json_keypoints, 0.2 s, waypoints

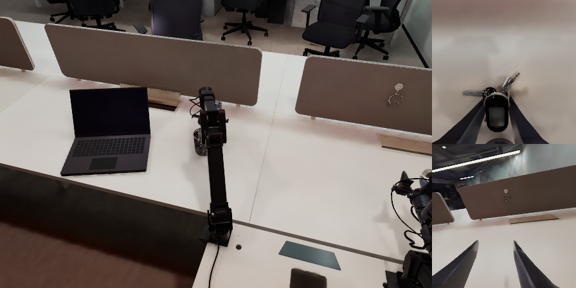R 276 -283 193, 100 8 -2, 8 -98 -18, 55. L 528 492 32, 36 0 -93, 1 -100 0, 35. Camera -523 171 939, 71 20 -68, 27 -96 0
{"right": {"points": [156.3, -292.3, 195.3, 273.1, -245.8, 200.4, 278.8, -319.6, 186.5]}, "left": {"points": [484.2, 492.3, 144.1, 528.2, 465.0, 32.4, 527.6, 520.0, 32.2]}}

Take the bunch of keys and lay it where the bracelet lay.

{"right": {"points": [156.7, -292.8, 193.6, 273.2, -245.1, 197.7, 279.2, -320.2, 183.3]}, "left": {"points": [482.5, 493.8, 135.3, 525.9, 458.1, 23.7, 525.1, 528.0, 22.8]}}
